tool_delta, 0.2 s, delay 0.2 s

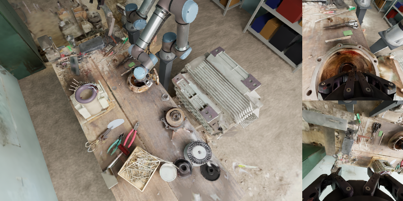R -410 870 1213, -40 85 -33, 67 3 -74, 87. L -68 1251 824, 1 91 41, 94 -16 32, 2. Camera 1314, 1 89 45, 100 -1 0

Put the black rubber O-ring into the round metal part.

R500500500500500500501 L498500506500500501515
